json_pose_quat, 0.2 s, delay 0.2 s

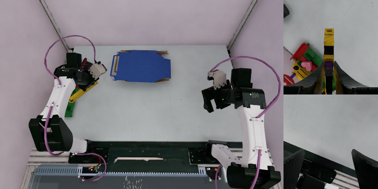R 201 -295 215, 50 23 -83, 41 -91 -1, 82. L 337 315 170, 49 -16 -86, -74 -59 -31, 16. Camera -163 11 941, 49 3 -87, 0 -100 -3
{"right": {"position": [0.201, -0.295, 0.215], "rotation": [0.064, -0.936, -0.203, -0.281], "gripper": 0.082}, "left": {"position": [0.337, 0.315, 0.170], "rotation": [0.042, -0.853, 0.449, -0.264], "gripper": 0.016}}

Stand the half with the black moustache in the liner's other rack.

{"right": {"position": [0.197, -0.300, 0.205], "rotation": [0.058, -0.943, -0.209, -0.251], "gripper": 0.083}, "left": {"position": [0.342, 0.368, 0.155], "rotation": [0.015, -0.947, 0.274, -0.169], "gripper": 0.000}}
